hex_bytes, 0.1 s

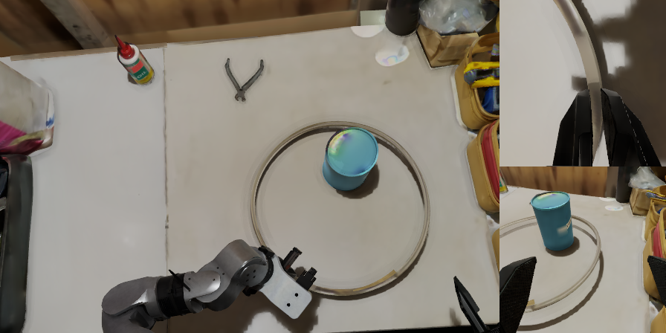R 272 665 14, -36 24 90, 93 1 37, 82. L -3 815 6, 43 89 -11, -62 20 -76, 7. Camera 858, -9 96 26, 100 10 0

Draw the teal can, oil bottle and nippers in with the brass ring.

80080080080080080000076C79871C8A68827ABFFF
